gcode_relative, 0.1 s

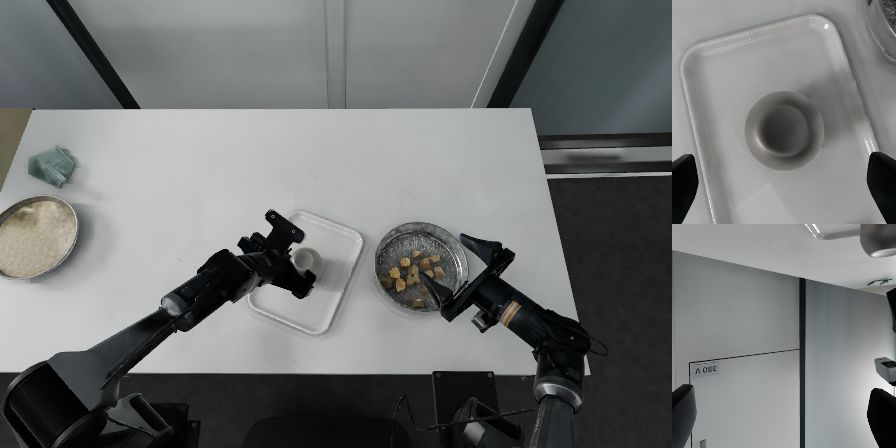R 268 -228 231, 71 64 -30, -66 75 4, 99. L 296 56 138, 39 -29 -87, -60 -80 0, 99. Camera 22 -47 926, 41 2 -91, 1 -100 -1

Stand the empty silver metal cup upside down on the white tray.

M2
